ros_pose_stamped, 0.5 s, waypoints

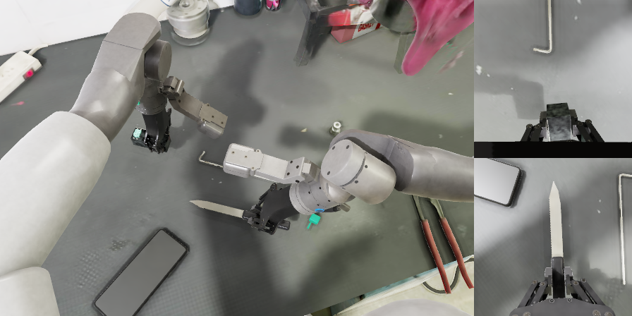R 347 -55 61, 25 43 -87, 81 -59 -5, 17. L 563 68 60, 5 4 -100, -82 56 -2, 29. Camera 133 59 713, 46 -17 -87, -34 -94 0
right_pose: {position: {x: 0.3466, y: -0.0547, z: 0.0614}, orientation: {x: -0.864, y: -0.434, z: -0.214, w: 0.139}}
right_gripper: {position: 0.0166}
left_pose: {position: {x: 0.5631, y: 0.0678, z: 0.0604}, orientation: {x: -0.466, y: 0.884, z: 0.004, w: 0.030}}
left_gripper: {position: 0.0291}

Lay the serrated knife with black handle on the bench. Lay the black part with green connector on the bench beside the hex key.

right_pose: {position: {x: 0.3662, y: -0.1550, z: 0.1187}, orientation: {x: -0.861, y: -0.454, z: -0.179, w: 0.144}}
right_gripper: {position: 0.0000}
left_pose: {position: {x: 0.5401, y: 0.0495, z: 0.0727}, orientation: {x: -0.206, y: 0.977, z: 0.022, w: 0.044}}
left_gripper: {position: 0.0157}
